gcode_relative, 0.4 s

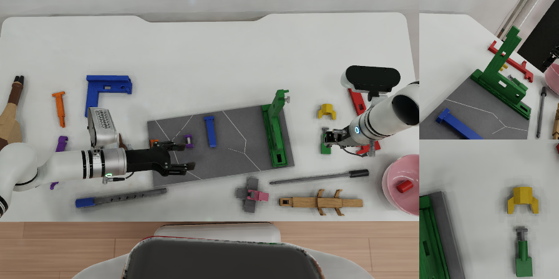R 297 -288 106, 1 1 -100, -8 -100 -1, 27. L 269 74 129, 14 -88 -46, -77 -39 51, 59. Camera 145 3 861, 22 1 -98, -2 -100 -2

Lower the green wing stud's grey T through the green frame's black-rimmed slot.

T1 G91 G1 X-2.0 Y-5.0 Z-9.6 A0.0 B0.4 C-0.3 S28.0
